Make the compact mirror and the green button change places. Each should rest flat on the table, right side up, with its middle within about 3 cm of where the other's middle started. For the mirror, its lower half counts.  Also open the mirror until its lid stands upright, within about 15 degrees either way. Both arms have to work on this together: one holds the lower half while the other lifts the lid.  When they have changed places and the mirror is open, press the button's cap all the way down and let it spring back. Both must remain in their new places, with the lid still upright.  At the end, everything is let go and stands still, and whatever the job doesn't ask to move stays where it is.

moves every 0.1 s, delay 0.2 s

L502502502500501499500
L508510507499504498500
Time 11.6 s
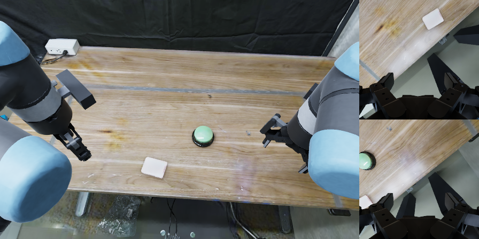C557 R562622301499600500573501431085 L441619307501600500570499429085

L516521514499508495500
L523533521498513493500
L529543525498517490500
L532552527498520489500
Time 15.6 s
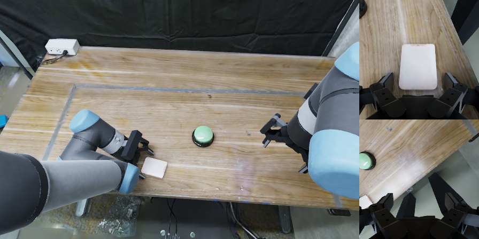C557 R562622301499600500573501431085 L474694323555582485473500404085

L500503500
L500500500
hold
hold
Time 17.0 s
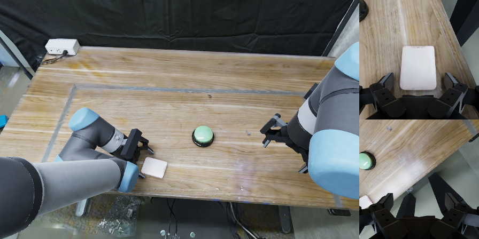C557 R562622301499600500573501431085 L474692323555582485473500404085

hold
L500499501500500500462
L500499501500500500462
L500499501500500500462
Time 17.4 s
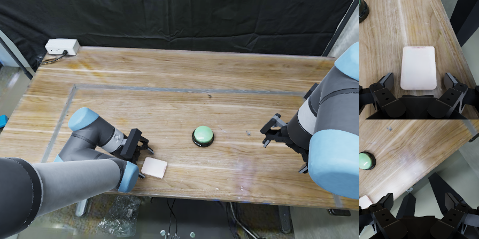C557 R562622301499600500573501431085 L474692323555582485473500404085

L500499500500500500477
L500499500500500500488
L500499500500500500488
L500498500500500500488
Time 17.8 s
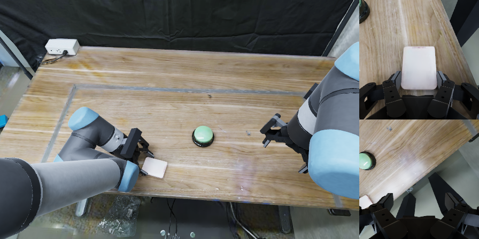C557 R562622301499600500573501431085 L474691323555582485473500404059

L500496500
L498492500
L497488501
L488484502500496498490
L481482503500491496490
L472479503500485494490
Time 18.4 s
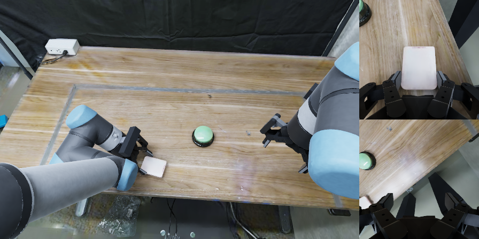C557 R562622301499600500573501431085 L473688323556582485474500403059

L468476503500483493490
L465474504501481492490
L465474504501481492490
L465475503501481492490
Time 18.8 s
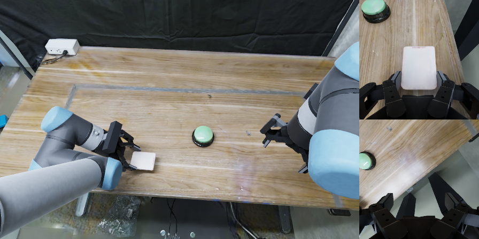C557 R562622301499600500573501431085 L461679325564577498494502400059

L465475503500481492490
L467477503500481492490
L470478503500481492490
L477483502501484493490
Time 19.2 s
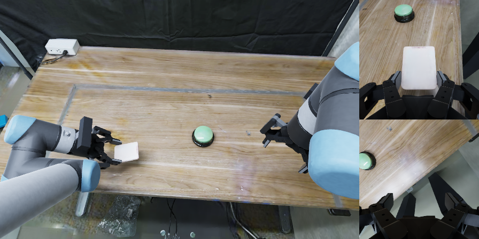C557 R562622301499600500573501431085 L449670328570570515519502402059

L483487501501486493490
L492494500500493496490
L497498499499497498490
hold
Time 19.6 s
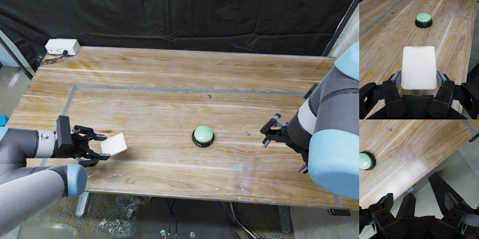C557 R562622301499600500573501431085 L441665329571564528536501407059

hold
hold
hold
R499502505
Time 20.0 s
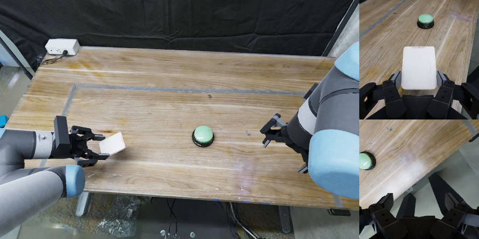C557 R562622301499600500573501431085 L441665329571564527536500407059

R498508517500502500500
R494517536500505500500
R487528554500508500500
R478540566500510499500
R467552572500511499500
R457563572500512499500
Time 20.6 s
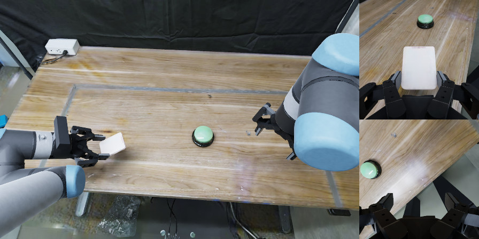C557 R559632318499600500566501425085 L442665328571564527536500407059

R447571568500512500500
R441575558500511500500
R439574546500510500500
R444567534501509499500
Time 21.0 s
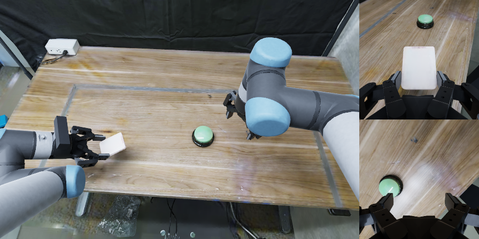C557 R543657343499600499554500416085 L442665328571564527536500407059

R454554522501507499500
R470534513501505499500
R486515506
R496503503
